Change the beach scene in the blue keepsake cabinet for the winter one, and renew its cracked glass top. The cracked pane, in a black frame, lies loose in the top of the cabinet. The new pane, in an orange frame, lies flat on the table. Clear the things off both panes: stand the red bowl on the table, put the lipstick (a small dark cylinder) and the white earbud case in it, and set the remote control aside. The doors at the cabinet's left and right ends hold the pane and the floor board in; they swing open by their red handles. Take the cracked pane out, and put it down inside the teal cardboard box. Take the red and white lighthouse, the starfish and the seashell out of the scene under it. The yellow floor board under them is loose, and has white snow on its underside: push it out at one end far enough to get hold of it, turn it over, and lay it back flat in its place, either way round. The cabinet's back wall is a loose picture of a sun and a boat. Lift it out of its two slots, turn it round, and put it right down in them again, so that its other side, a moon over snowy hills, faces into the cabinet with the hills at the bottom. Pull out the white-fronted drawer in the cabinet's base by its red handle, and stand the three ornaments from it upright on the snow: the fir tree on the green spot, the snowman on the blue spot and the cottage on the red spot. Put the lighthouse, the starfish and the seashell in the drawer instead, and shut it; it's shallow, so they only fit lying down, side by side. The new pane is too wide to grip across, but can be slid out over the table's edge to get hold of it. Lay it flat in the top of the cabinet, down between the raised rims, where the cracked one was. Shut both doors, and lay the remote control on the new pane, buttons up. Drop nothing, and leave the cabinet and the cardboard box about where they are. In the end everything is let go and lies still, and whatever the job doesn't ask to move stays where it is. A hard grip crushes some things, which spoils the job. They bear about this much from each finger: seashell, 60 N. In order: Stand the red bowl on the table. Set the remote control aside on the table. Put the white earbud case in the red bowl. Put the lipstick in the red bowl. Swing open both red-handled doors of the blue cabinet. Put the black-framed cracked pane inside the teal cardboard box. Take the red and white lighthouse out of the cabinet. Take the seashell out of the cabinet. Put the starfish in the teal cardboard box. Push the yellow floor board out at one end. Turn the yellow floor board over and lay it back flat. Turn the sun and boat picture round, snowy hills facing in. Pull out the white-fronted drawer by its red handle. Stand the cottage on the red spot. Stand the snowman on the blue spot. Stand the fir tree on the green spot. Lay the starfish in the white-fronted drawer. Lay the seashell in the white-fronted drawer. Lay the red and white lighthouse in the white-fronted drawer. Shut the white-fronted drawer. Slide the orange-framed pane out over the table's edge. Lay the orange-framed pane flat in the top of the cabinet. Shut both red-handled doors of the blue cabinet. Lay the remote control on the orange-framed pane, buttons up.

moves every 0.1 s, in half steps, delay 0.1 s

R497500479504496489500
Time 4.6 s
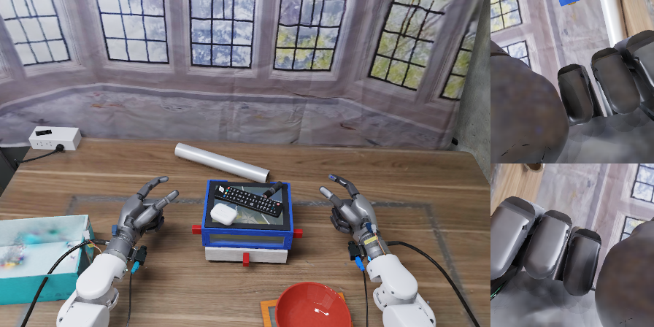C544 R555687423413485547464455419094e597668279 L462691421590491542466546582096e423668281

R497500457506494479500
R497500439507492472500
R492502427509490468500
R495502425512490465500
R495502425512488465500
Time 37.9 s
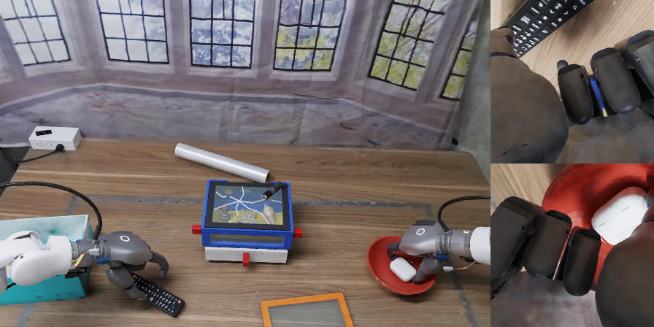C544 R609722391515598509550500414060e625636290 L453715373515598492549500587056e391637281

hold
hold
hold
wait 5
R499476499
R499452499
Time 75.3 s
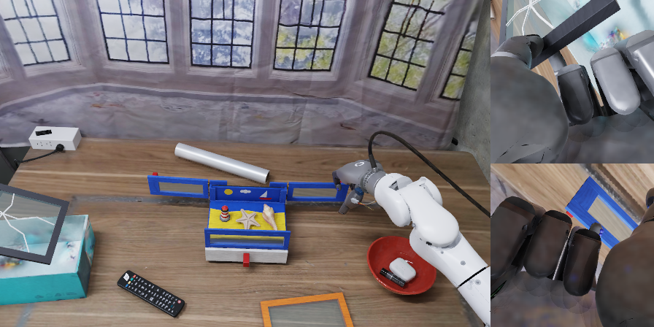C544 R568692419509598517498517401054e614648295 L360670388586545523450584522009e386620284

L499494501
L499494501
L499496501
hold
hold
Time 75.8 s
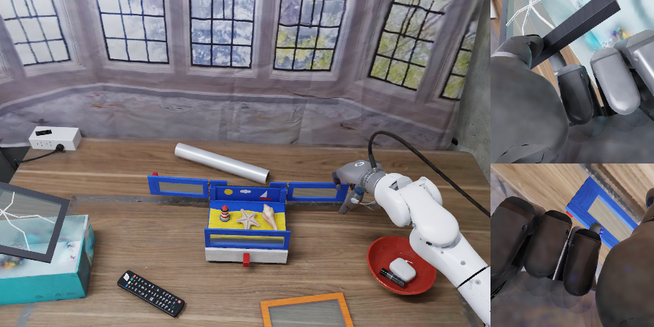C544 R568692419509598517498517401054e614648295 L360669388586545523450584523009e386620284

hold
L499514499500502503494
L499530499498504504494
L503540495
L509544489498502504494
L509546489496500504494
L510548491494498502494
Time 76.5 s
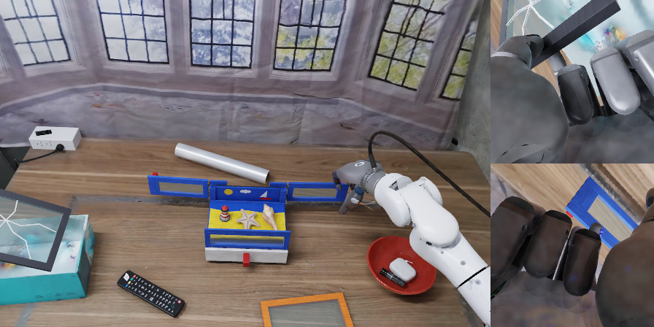C544 R568692419509598517498517401054e614648295 L360676387585548522447582523009e386622283

L510546496493496501494
L513546497490496501494
L511542501487494501494e512522519
L514538504485492498494e514518528
L522530510486490494494
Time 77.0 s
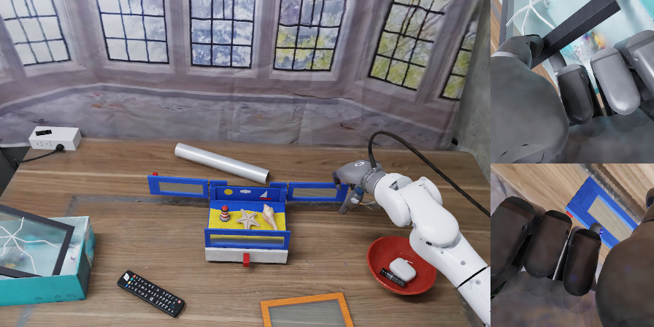C544 R568692419509598517498517401054e614648295 L361687385582552521444582513009e387626284

L516528509486490496494
L512532508485490498494
L515532508482490497494
L515530508486492496494
L514526509490494495494
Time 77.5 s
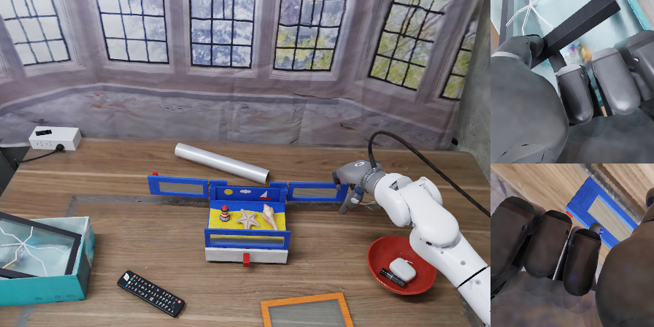C544 R568692419509598517498517401054e614648295 L364695387582553522446584495009e391627292

L508528503490494495494
L508528503490494495494
L513516502495498497514
L517506501497502500512
L516500497497506505525
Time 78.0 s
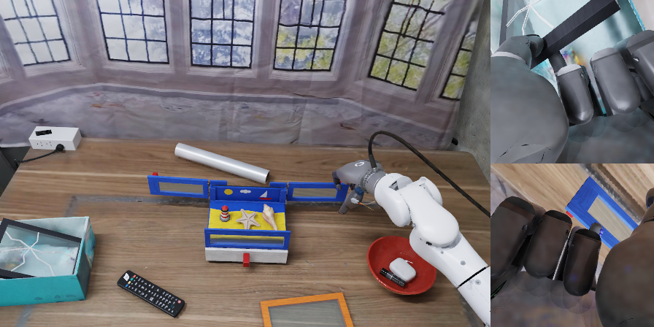C544 R568692419509598517498517401054e614648295 L365700387582553521449585489012e393627297

L512500492497506508520
L509500489494508511527
L511502488492512512520
L515504490491514514527
L518506490492514515520
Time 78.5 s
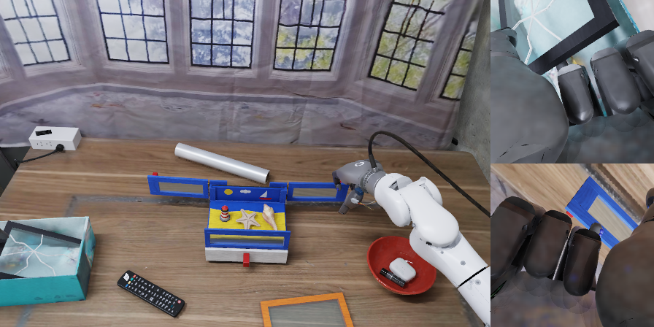C544 R568692419509598517498517401054e614648295 L368699385578561512440579490061e392627295

L515512490491516516522
L511520488489516518516
L509526489489516518514
L507526493489516518508
L503530495489518518505
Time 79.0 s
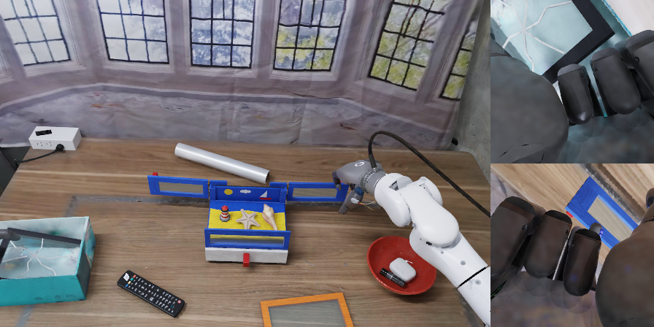C544 R568692419509598517498517401054e614648295 L370703383569572498428569492089e392627295

L503532497489518518500
L503536497489518518500
L504536496491516516500
L506524498494510511500
L499520499495508507500
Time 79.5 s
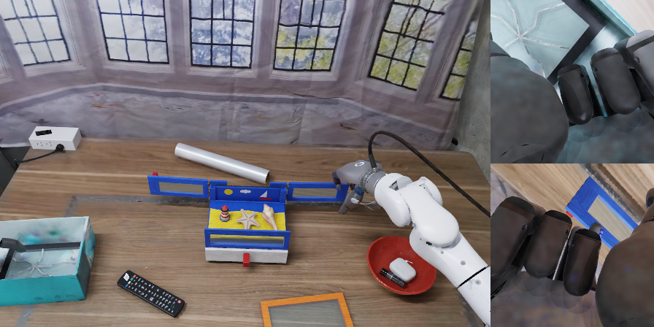C544 R568692419509598517498517401054e614648295 L369710382557581483418557497092e394628298

L492516499495508507500
L490516495494506508500
L497512497497504505500
L496508498
L490504498
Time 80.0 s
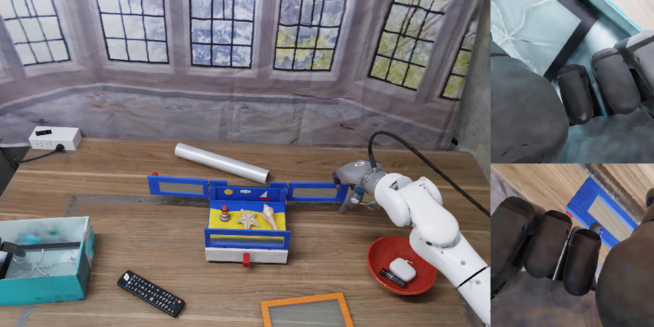C544 R568692419509598517498517401054e614648295 L367713382551583478415553500092e395629299

L486504496
L486502496
L492502497
L497502500
hold
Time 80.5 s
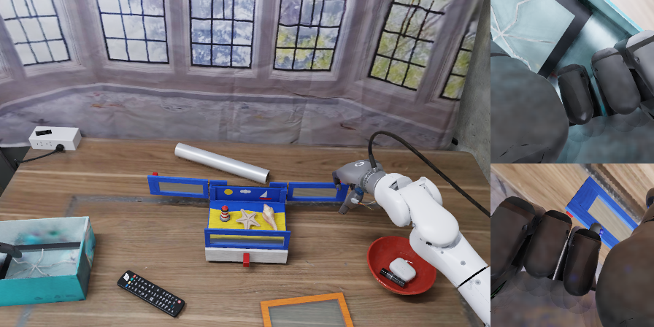C544 R568692419509598517498517401054e614648295 L365713382551583478415553500092e395629300

hold
hold
L501504499
hold
hold
hold
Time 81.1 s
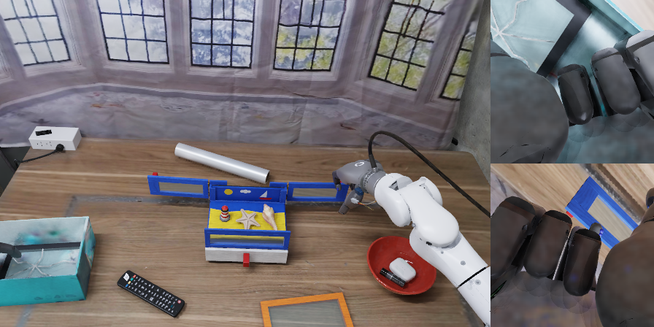C544 R568692419509598517498517401054e614648295 L365713382551583478415552500092e395628300

hold
L501478499
L503456500
L505422503501504504491
L514400504502508506491
L522402507504514507480
L527414506505518509483
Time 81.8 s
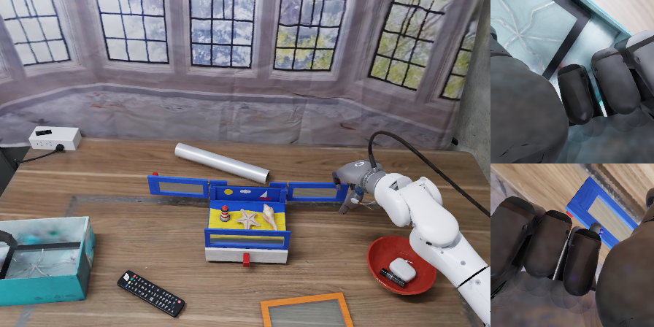C544 R568692419509598517498517401054e614648295 L368698382549584476414551504079e391623297

L543442513508522506486
L557460519510522505492
L550478514507518505500e492484491
L550492517508516503500e495492494
L554500522510516502500
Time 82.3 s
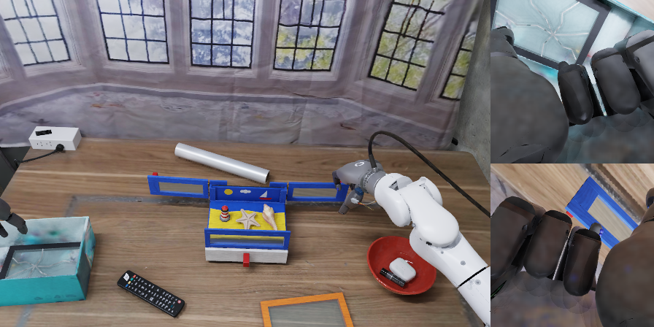C544 R568692419509598517498517401054e614648295 L380687385541588474414546522057e388618294

L568504525510518499500
L546506515507512499500
L546506515507512499500
L555506520510516499500
L574508526511520498500
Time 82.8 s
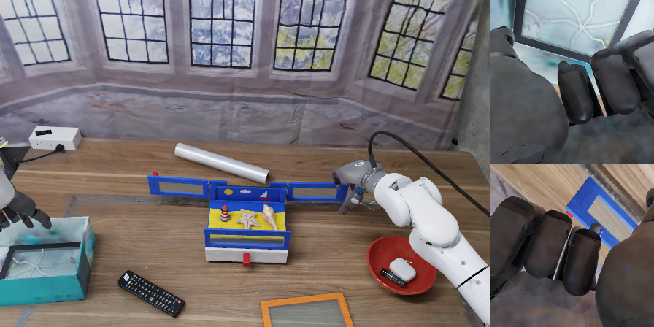C544 R568692419509598517498517401054e614648295 L393687391537590476417544536057e389620293

L547506514507512499500
L547506514506512498496
L558506520510514496500
L574510523513518497500
L547508511507512499500
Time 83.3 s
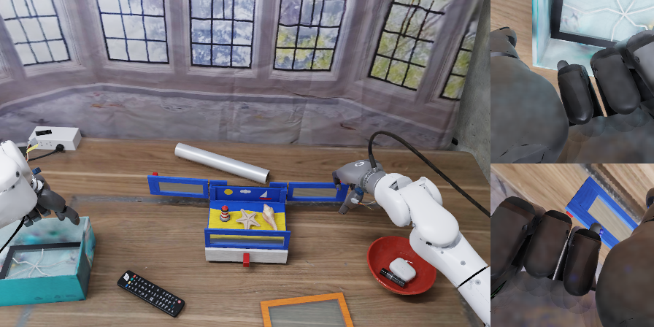C544 R568692419509598517498517401054e614648295 L409689397535591480425540552053e391625294

L547508511507512496500
L558506520512514495500e511532498
L574510520513518497500e516536500
L550510509507510496500
L549508510507510496495
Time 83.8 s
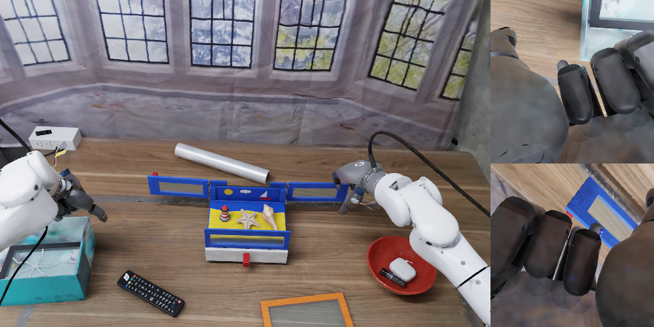C544 R568692419509598517498517401054e614648295 L421691401535592483432538562053e393631294

L557504519513514497495
L574506520515516492500
L548506509509510495500
L545506508509510495500
L557504516513512494500
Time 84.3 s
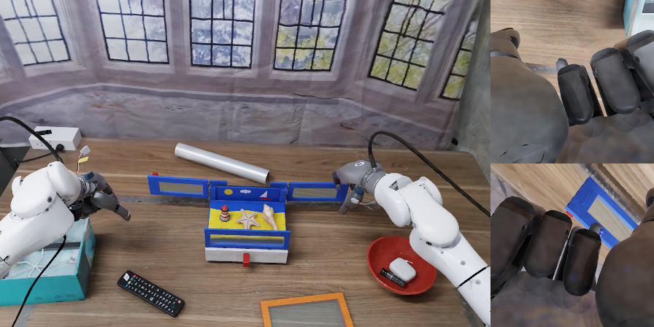C544 R568692419509598517498517401054e614648295 L435692405537592489440533573048e396636293

L574508517515514492500
L549508507509508495500
L548504506509508495494
L559502515513510494494
L574504514516514491500
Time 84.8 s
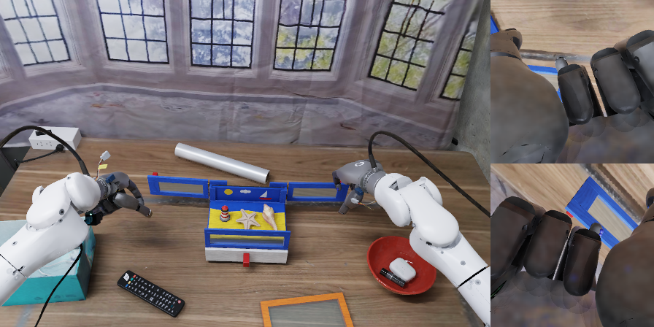C544 R568692419509598517498517401054e614648295 L448693409540591495448528581043e398641293

L548506506510510494500
L545508506510508494500
L556502515515508492500
L573504513515510490500
L545508506509506492500
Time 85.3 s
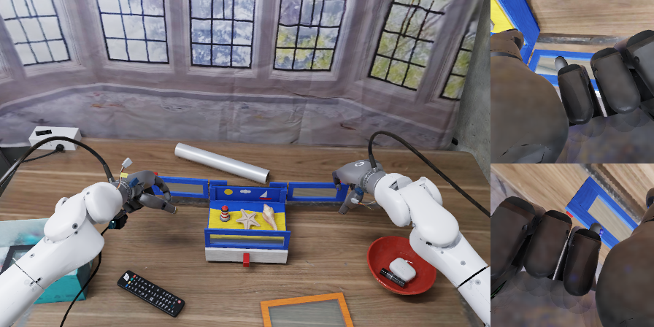C544 R568692419509598517498517401054e614648295 L465692413547588503459519589041e403648292

L545510506509506492500
L557506511515508492500
L573506510518510490500
L548508503509508492500
L542510503507506493500
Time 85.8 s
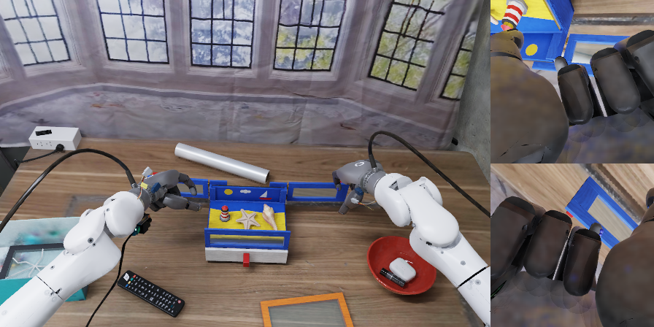C544 R568692419509598517498517401054e614648295 L478693415554584509467511594041e408653292

L543504510512504492500
L551506506510506491500
L540510502507506493500
L530506503506504495500
L524504503504502496500
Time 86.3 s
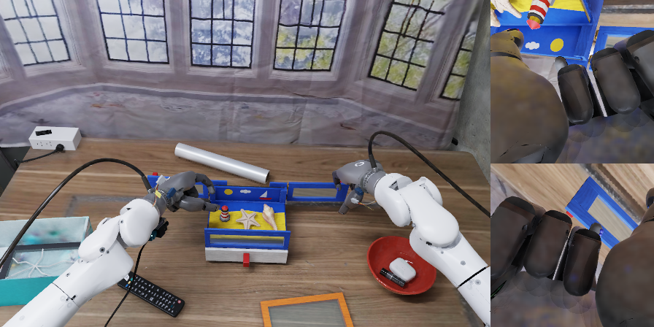C544 R568692419509598517498517401054e614648295 L487693417559580514471504596041e412656293

L520504501506502498500
L517502501
L514504501503502497500
L515504502
L513502502503500497500
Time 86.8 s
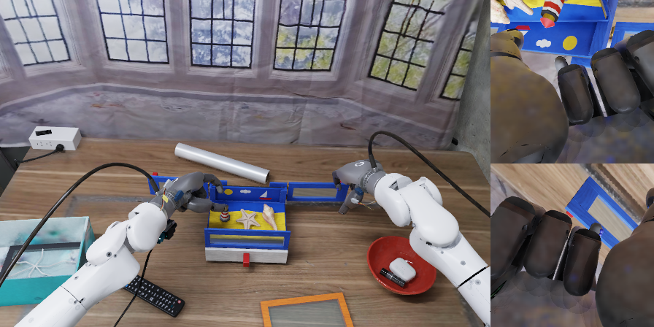C544 R568692419509598517498517401054e614648295 L492693418561578516473501596041e414658293

L513500502
L506502500
hold
hold
hold
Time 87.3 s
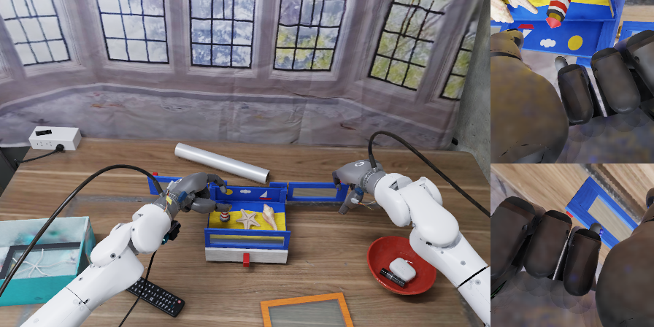C544 R568692419509598517498517401054e614648295 L494694418561577517473500596041e416659293

L499514501
L497528500501500499500
L499536499
L499536496
L500528497
L500522497
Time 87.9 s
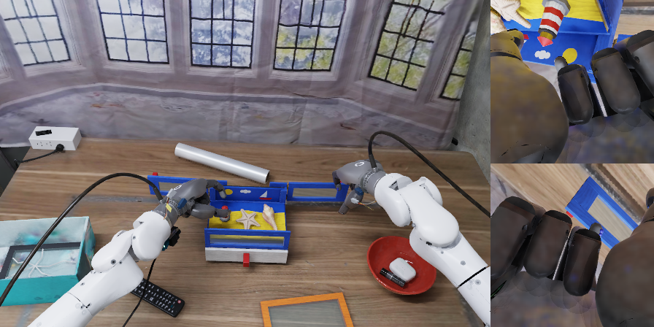C544 R568692419509598517498517401054e614648295 L494699418562577518473500596041e417660293

L501514499
L501514499
L501514499
L499516499
L499518499
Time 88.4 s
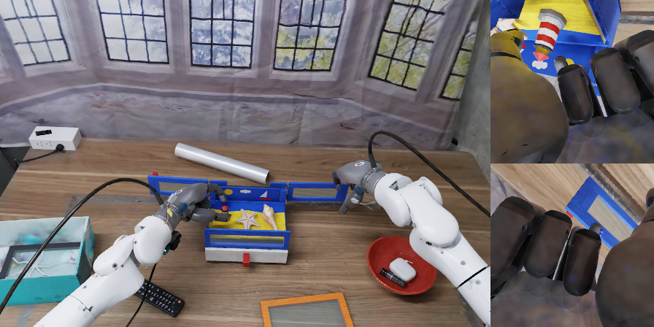C544 R568692419509598517498517401054e614648295 L494703418562577518473500596041e418660293

L501514499
L501508499500500500495
L501502499500500500495
L499500499500500500489
L499500499500500500489
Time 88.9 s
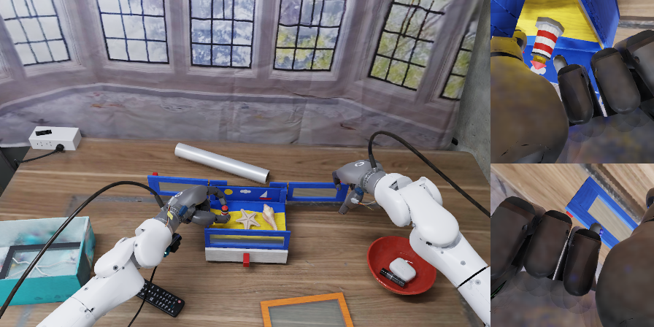C544 R568692419509598517498517401054e614648295 L494705418562577518473499596033e418661293

L499502499500500500489
L500500500500500500489
L500500500500500500491
L500500500500500500494
L500500500500500500495
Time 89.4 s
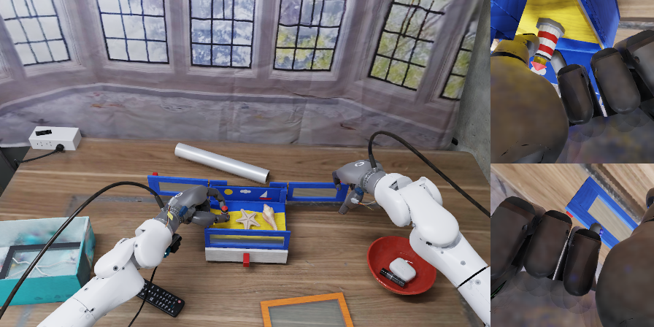C544 R568692419509598517498517401054e614648295 L494705418562577518473500596015e418661292

L500500500500500500495
L500500500500500500505
hold
hold
hold
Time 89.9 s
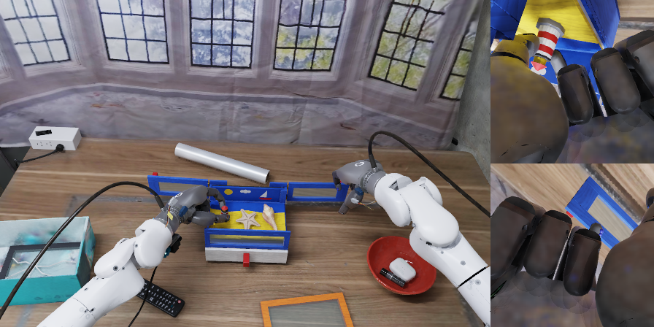C544 R568692419509598517498517401054e614648295 L494705418562577518473500596015e418660293

L500476500
L500454500
L490438501501502507500
L480436502499504514500
L467462499501508526500
L458490497501510534500
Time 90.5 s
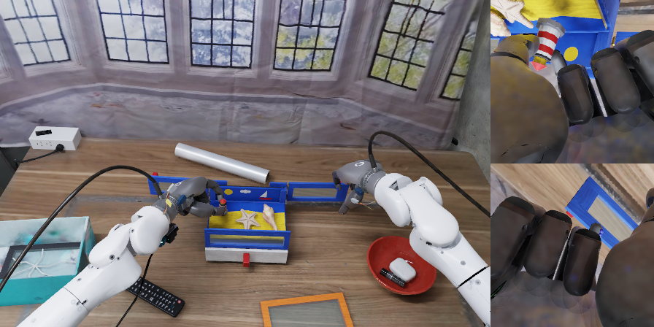C544 R568692419509598517498517401055e614648295 L492696417556581515476499597015e414657293

L454514493498512537500
L457516490498512537500
L455514492499510538500
L455514492499510538500
L455516489498512537500
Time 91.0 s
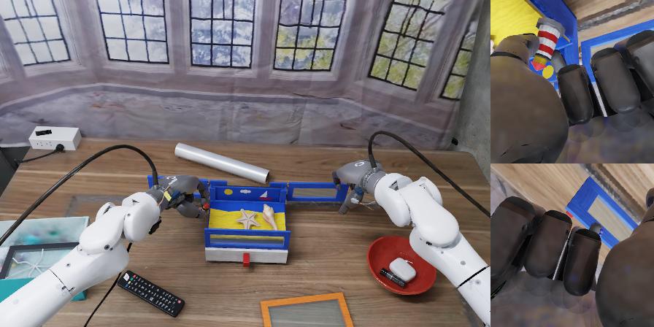C544 R568692419509598517498517401055e614648295 L480699414528596509486495599015e407649297

L454516490498510537500
L454516490501510537500
L455516489501510537500
L453516486498510537500
L453516486498510537500
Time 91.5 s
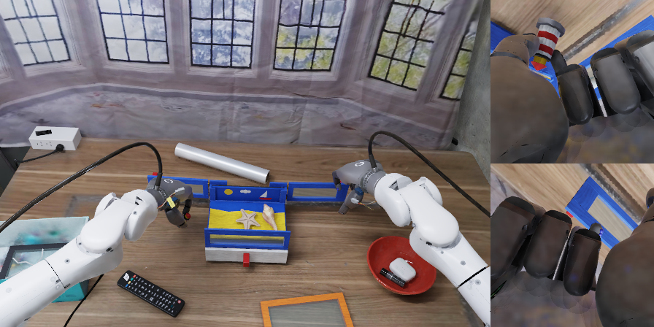C544 R568692419509598517498517401055e614648295 L468704411495600507497493600015e404643300

L451514487499510538500
L451516484498510537500
L451516484498510537500
L449516484499508538500
L450516483499508538500
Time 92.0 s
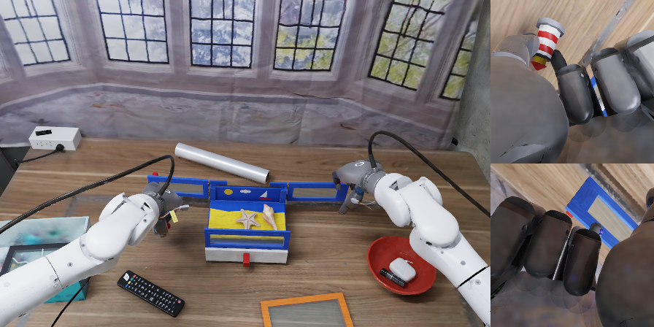C544 R568692419509598517498517401055e614648295 L455709408463592507507495600015e402639301

L450516480498510537500
L449520479498510537500
L447522480499508535500
L471516486499506520500
L488528492498502507500
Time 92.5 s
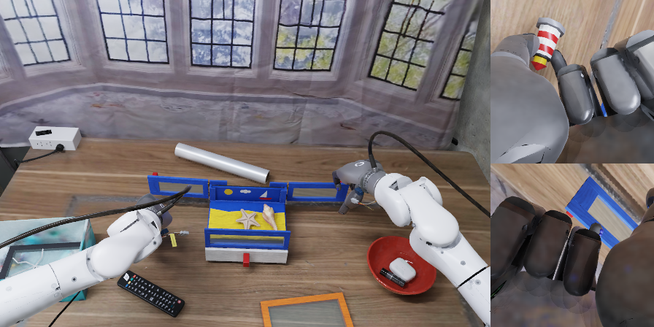C544 R568692419509598517498517401055e614648295 L443713403437577511516499599015e401638302

L492532499
L495538497498500504500
L498536494
L500528497
L500518497
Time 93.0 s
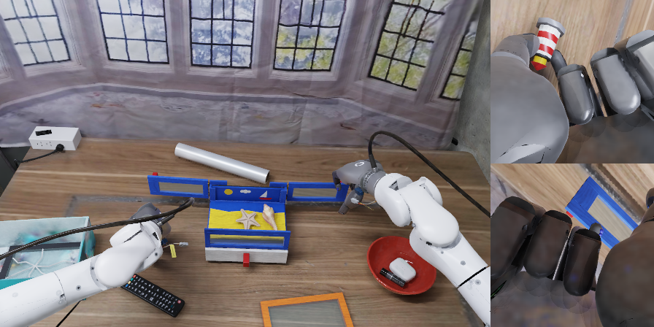C544 R568692419509598517498517401055e614648295 L441720403434574511517500599015e403640301

L501514499
L501514499
L500518500
L500518500
L501516499
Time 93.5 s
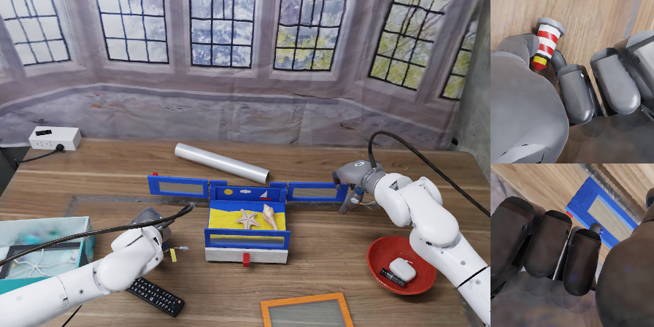C544 R568692419509598517498517401055e614648295 L441724403434574511517500599015e403641301

L501510499500500500520
L501504499500500500520
L500502500500500500510
hold
hold
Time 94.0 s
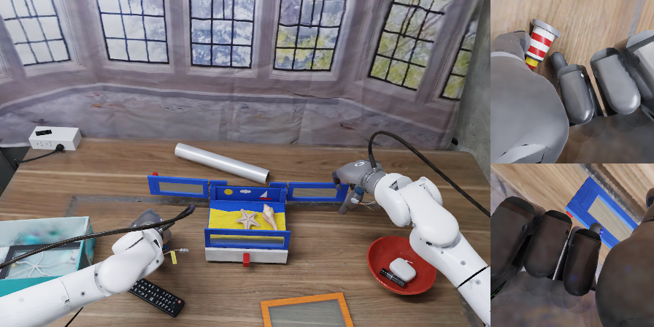C544 R568692419509598517498517401055e614648295 L441725403434574511517500599029e404642301

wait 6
L500478500
L500458500
L518432511501508501500
L533416522501514501500
L551428527500520500500
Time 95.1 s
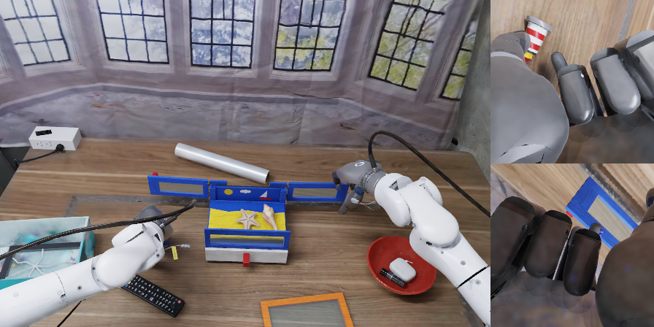C544 R568692419509598517498517401055e614648295 L443718402434574512520502598029e403639302

L556446530500524503500
L559460528500524503500
L564462524500524500500
L562464522499524501500
L562464522499524501500
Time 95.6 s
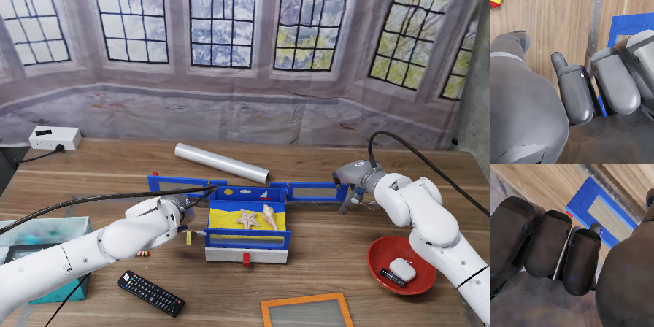C544 R568692419509598517498517401055e614648295 L458707407437574524540504592029e404635308

L565464522500524500506
L565464520500524500506
L564466518499524501500
L567468518499526501500
L570468518500526500500
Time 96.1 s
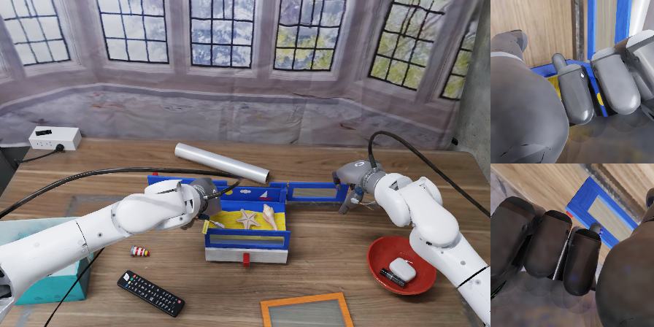C544 R568692419509598517498517401055e614648295 L475701411443574536559506581034e409631316

L567470515500524500500
L567474515499524501506
L570476516499524501506
L569478514499524501500
L570482513497524503500
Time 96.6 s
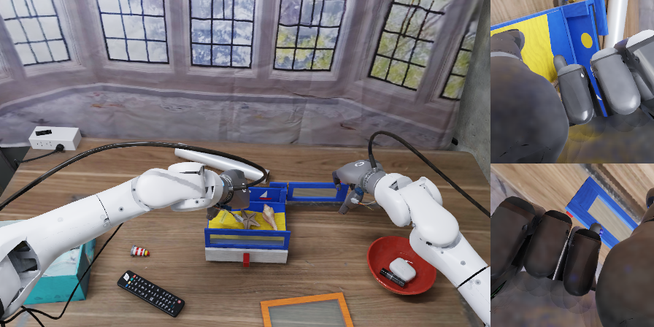C544 R568692419509598517498517401055e614648295 L494695414453575547577508564039e419627324

L570486513497524503500
L570488513499524501500e552488529
L562494512499520501500e552490526
L556498509497516503500
L546496510498514504500
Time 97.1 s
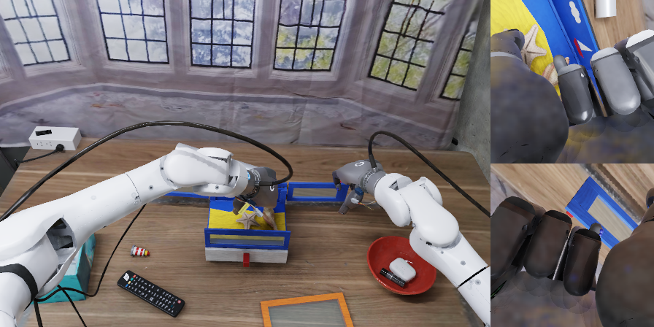C544 R568692419509598517498517401055e614648295 L509694416461576553587511549039e429624330

L536498508500514503500
L527498506499510501500
L520500504499506501500
L517500504501506501500
L515502502501506501500
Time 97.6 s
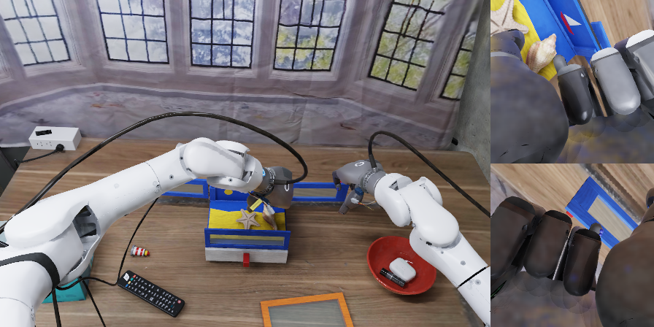C544 R568692419509598517498517401055e614648295 L517695417465576555591512540039e437621334

L514502504499506501500
L514500504
L512498505500504503500
L510500502
L504498502
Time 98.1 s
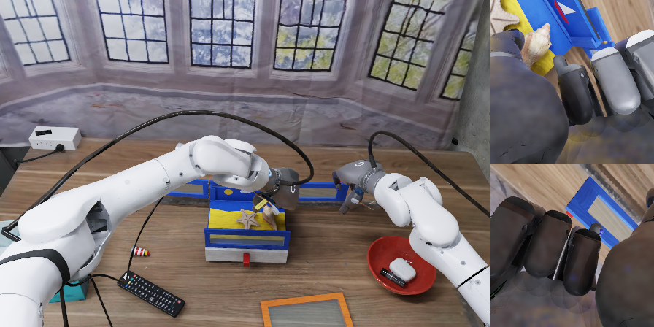C544 R568692419509598517498517401055e614648295 L521696417467576556592514537039e441620335

hold
L499496501
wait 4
L503514503
L504528507
L505536503
L504534499
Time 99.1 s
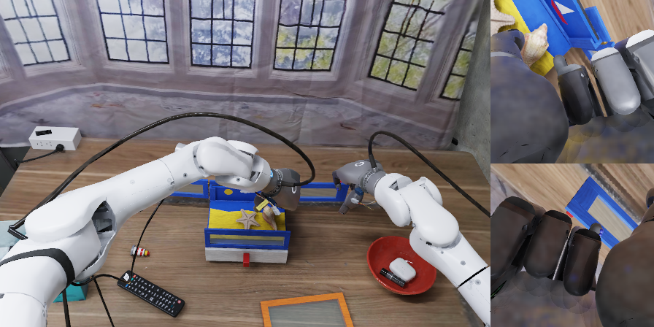C544 R568692419509598517498517401055e614648295 L521698418466575557592514536039e443621335

L503530497
L501524499
L501516499
L501514499
L501516499
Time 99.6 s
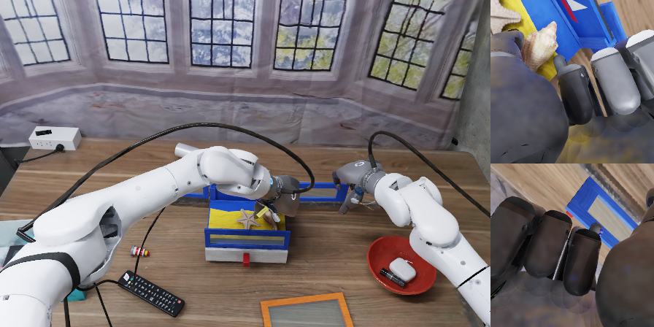C544 R568692419509598517498517401055e614648295 L522703418466575556592514536039e445623334

L503520497
L503520497
L503514497
L500508497499500499495
L501504499499500499495
